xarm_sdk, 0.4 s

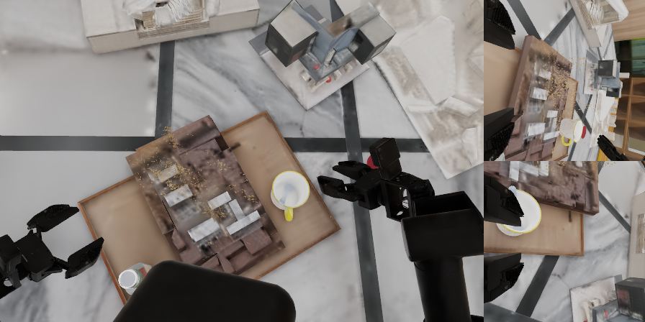R 382 -287 182, 47 45 -76, 55 -82 -14, 41. L 266 271 188, 60 -66 -45, -74 -68 2, 82. Camera 146 -4 1020, 30 -7 -95, -2 -100 7
right.set_servo_cartesian([381.7, -286.9, 181.8, -169.2, -39.3, 27.2])
right.set_gripper_position(420)
left.set_servo_cartesian([266.1, 271.1, 188.3, 177.5, -63.1, -45.2])
left.set_gripper_position(850)

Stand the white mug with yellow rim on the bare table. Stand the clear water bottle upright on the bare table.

right.set_servo_cartesian([383.5, -277.6, 171.9, -166.8, -36.7, 28.9])
right.set_gripper_position(409)
left.set_servo_cartesian([204.9, 265.1, 174.4, 178.0, -63.9, -50.6])
